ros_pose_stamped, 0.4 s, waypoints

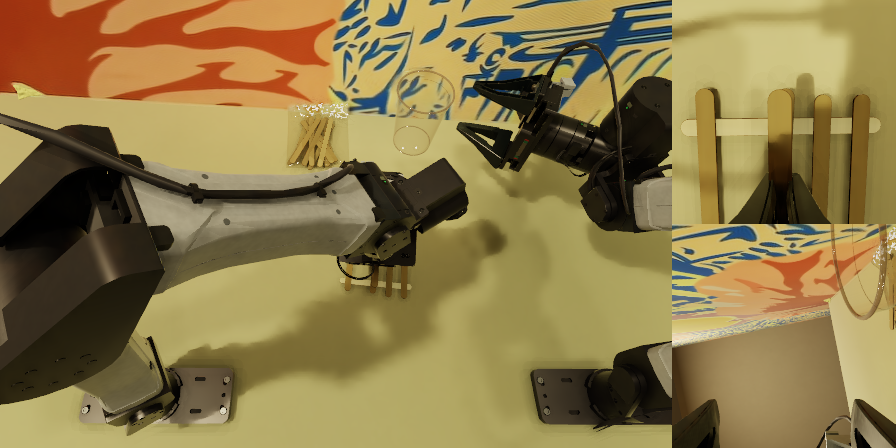R 354 -122 185, 47 88 -3, -19 7 -98, 64. L 211 4 37, 29 -10 -95, -9 -99 8, 8. Camera -13 70 587, 43 0 -90, 0 -100 1
right_pose: {position: {x: 0.3538, y: -0.1224, z: 0.1845}, orientation: {x: -0.675, y: 0.240, z: -0.099, w: 0.690}}
right_gripper: {position: 0.0641}
left_pose: {position: {x: 0.2113, y: 0.0039, z: 0.0373}, orientation: {x: 0.987, y: -0.041, z: 0.147, w: 0.045}}
left_gripper: {position: 0.0085}

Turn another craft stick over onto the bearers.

right_pose: {position: {x: 0.3518, y: -0.1195, z: 0.1835}, orientation: {x: -0.676, y: 0.239, z: -0.098, w: 0.691}}
right_gripper: {position: 0.0642}
left_pose: {position: {x: 0.2087, y: 0.0198, z: 0.0245}, orientation: {x: 0.987, y: -0.050, z: 0.151, w: 0.011}}
left_gripper: {position: 0.0046}
